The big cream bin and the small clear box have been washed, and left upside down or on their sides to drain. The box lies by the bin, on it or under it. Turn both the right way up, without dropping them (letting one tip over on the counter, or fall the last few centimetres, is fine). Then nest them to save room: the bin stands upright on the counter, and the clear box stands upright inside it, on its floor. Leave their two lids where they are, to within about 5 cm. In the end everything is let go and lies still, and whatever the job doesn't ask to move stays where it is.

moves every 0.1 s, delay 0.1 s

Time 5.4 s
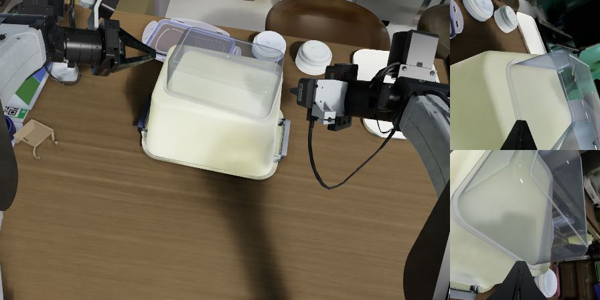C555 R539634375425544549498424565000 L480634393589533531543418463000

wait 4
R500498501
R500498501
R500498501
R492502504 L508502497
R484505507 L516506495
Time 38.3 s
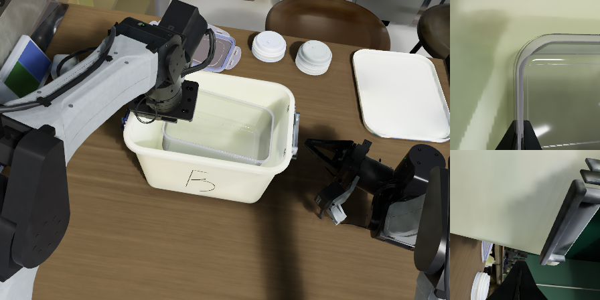C555 R550655364414501551492401487000 L486652373500593538599505488004

L500532493495500506518
L501527494495501505518
L502525494495501505513
L501525493495501505500
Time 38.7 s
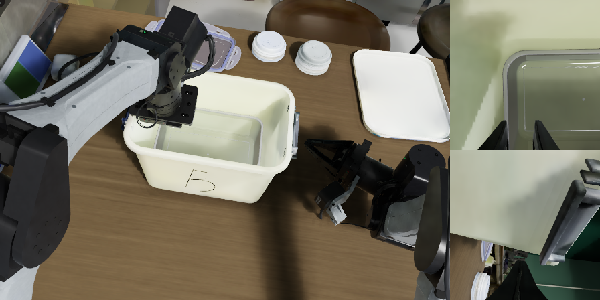C555 R550655364414501551492401487000 L486654373499592538599505489021

L501525493495501505500
L501525493494501505500
L501522494495501505500
L500516496496501504500
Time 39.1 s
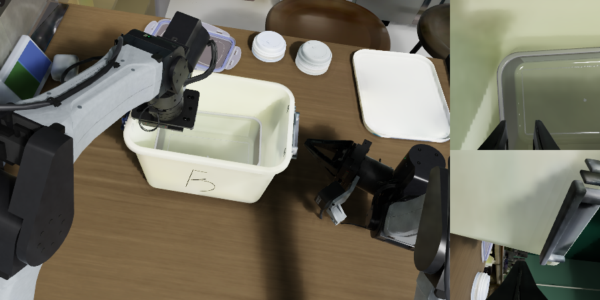C555 R550655364414501551492401487000 L487659372497594535599507488021

L500499497
L501486498500500501500
L508469502504500499500
L514454506508500497500
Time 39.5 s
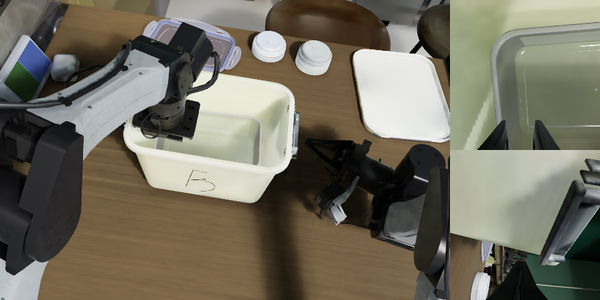C555 R550655364414501551492401487000 L486660369494595530599511487021

L513441505512500496500
L508434502514500496500
L501428493514499496500
L499422488515499495500
